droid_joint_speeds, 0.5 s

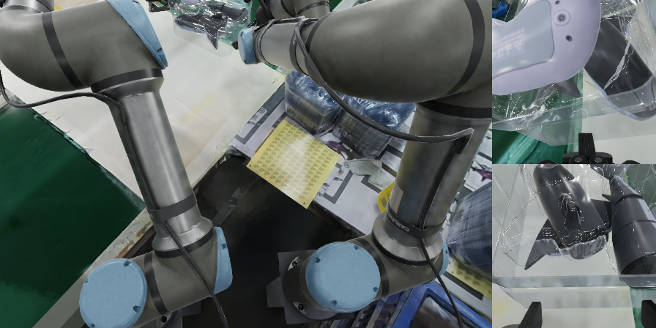R joints -78 -117 -103 -21 116 -36, 691 -72 150, 37 52 -77, 81 -58 0, 88. L joints -73 -143 -45 -101 45 160, 818 109 160, -5 -75 -66, -70 50 -50, 0. Camera -39 -5 776, 44 -6 -90, -8 -100 3

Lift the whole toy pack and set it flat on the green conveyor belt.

[-0.10, -0.09, 0.15, -0.12, 0.09, -0.17, 0.00, -0.04, -0.01, -0.04, 0.17, -0.04, -0.17, 1.00]
